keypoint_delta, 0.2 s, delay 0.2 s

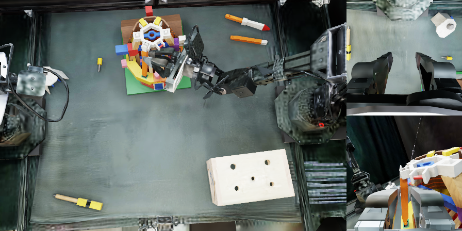R -66 705 329, -92 2 38, 36 35 87, 12. L -362 628 178, 0 100 1, -6 -1 100, 37. Camera 901, 0 97 23, 100 0 0

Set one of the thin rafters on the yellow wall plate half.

R500503500505505510496496489 L500500500500500504500500495
